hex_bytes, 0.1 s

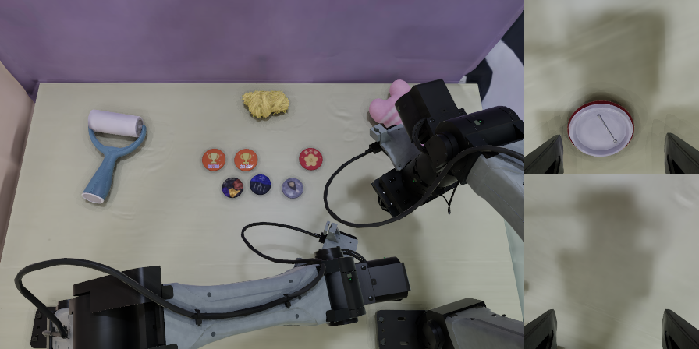R 231 620 161, -1 100 0, 88 1 47, 67. L 97 705 8, 6 100 2, 94 -5 -34, 65. Camera 744, -1 95 30, 100 1 0

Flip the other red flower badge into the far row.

8008008008008008004F37F87F781D800800800554
